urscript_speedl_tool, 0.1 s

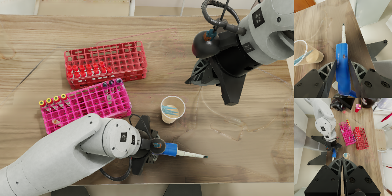R 108 484 238, -40 92 4, -3 -6 100, 0. L 74 795 178, 53 84 10, -13 20 -97, 33. Camera 846, 5 92 38, 100 -5 0

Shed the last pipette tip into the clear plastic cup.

speedl(in_tool([0.000, 0.000, 0.000, 0.00, 0.00, 0.00]), a=5) # right
rq_move(255) # right
speedl(in_tool([-0.019, 0.002, 0.031, -0.11, 0.02, -0.25]), a=5) # left
rq_move(255) # left
